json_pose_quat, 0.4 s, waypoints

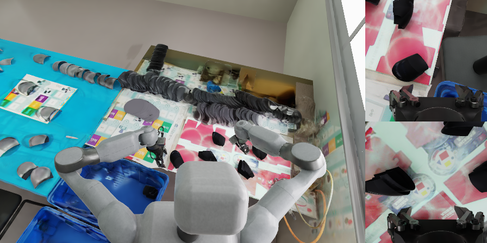R 533 -351 123, 13 -20 -97, 85 53 0, 89. L 414 124 170, -2 -29 -96, -100 4 1, 88. Camera -88 24 1332, 56 0 -83, 2 -100 1
{"right": {"position": [0.533, -0.351, 0.123], "rotation": [0.106, 0.480, 0.869, -0.059], "gripper": 0.089}, "left": {"position": [0.414, 0.124, 0.170], "rotation": [0.108, 0.687, -0.712, 0.098], "gripper": 0.088}}

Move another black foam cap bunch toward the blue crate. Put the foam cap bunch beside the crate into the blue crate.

{"right": {"position": [0.540, -0.458, 0.122], "rotation": [0.215, 0.463, 0.852, -0.118]}, "left": {"position": [0.474, 0.079, 0.141], "rotation": [0.047, 0.846, -0.525, 0.080], "gripper": 0.089}}
